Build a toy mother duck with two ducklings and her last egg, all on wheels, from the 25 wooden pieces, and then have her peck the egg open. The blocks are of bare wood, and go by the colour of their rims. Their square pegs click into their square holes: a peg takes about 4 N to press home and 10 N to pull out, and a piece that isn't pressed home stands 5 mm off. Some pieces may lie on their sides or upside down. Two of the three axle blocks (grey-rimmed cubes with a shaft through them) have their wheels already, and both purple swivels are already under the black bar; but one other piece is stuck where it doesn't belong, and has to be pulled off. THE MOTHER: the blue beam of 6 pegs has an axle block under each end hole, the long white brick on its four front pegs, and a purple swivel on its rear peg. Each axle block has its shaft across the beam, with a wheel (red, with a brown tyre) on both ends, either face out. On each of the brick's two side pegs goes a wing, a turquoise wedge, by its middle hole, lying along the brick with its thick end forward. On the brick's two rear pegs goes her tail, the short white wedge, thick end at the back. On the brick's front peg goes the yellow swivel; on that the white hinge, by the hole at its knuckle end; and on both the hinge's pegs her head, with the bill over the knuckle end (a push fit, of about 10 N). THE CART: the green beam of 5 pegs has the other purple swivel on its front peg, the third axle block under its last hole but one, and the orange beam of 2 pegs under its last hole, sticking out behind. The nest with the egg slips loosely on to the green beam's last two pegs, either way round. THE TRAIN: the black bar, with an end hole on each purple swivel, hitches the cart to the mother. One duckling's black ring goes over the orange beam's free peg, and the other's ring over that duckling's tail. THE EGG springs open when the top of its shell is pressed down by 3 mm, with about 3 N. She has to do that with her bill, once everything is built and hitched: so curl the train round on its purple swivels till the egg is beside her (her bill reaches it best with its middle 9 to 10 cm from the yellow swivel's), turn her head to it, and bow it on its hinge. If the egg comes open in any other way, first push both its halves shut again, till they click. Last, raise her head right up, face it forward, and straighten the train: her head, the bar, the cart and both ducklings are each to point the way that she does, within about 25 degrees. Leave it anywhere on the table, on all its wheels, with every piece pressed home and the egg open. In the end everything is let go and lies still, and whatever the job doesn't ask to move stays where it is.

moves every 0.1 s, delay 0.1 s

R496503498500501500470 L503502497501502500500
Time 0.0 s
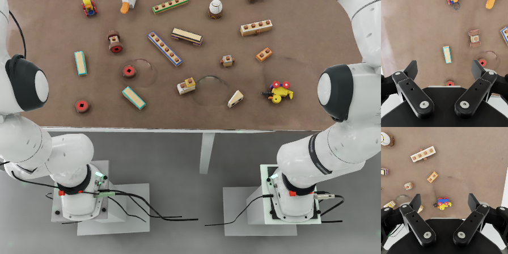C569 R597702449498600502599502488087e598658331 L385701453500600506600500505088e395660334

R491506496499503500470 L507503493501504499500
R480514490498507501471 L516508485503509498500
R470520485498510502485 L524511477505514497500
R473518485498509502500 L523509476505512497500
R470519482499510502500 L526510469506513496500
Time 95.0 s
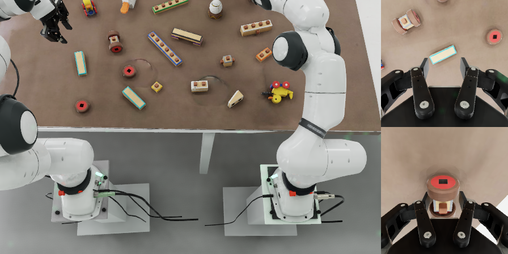C569 R574786517524597510475496597057e590713394 L395739427518598498481502402055e393659309

R503501493
R501506490
R498512487497500499500
R496516488496499499460
R495516491497499500460
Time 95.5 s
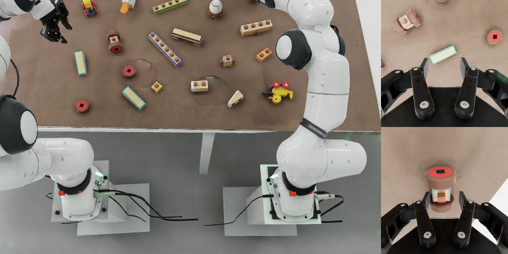C569 R576782517524596512477493597057e592710393 L395739427518598498481502402055e393659309

R497511495498499500460
R499505499499499500460
R500501500499500500468
R500501500499500500468
R500501500499500500468
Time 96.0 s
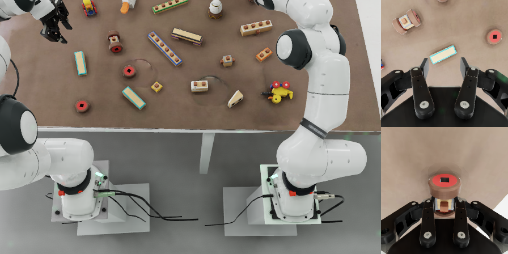C569 R575785515524596511477495597032e592709393 L395739427518598498481502402055e393659309

hold
hold
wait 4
R499501502
R499501502
R499501503
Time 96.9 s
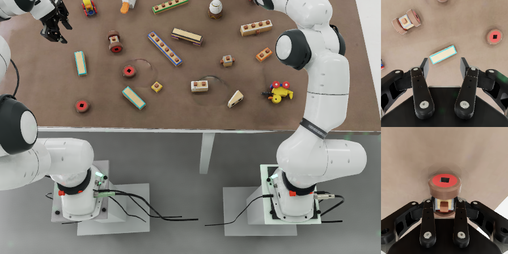C569 R575785515525596510477496597032e591709393 L395739427518598498481502402055e393659309

R499501503
R499501502
hold
hold
hold
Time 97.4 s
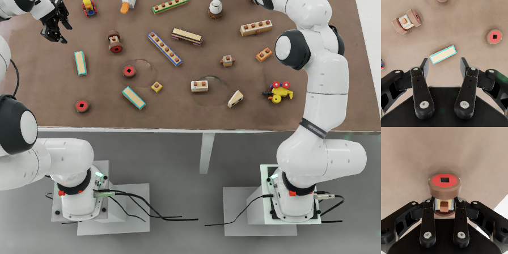C569 R575785515525596510476496597032e591710393 L395739427518598498481502402055e393659309

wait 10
R499497499
R499493499
R499481499
R499469499
R499454500
R499442502
R498435501
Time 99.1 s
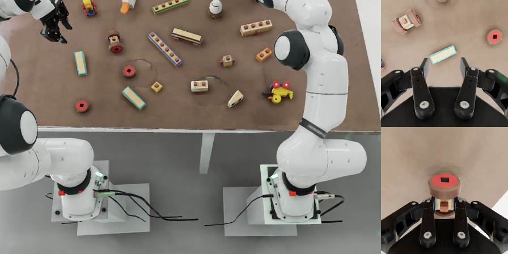C569 R575781515524597508477497597032e590710393 L395739427518598498481502402055e393659309

R497433500e490491495
R488441495502497500490e493482491
R480448490502494499490e495473488
R471461484502492498490
R464471477501490498490
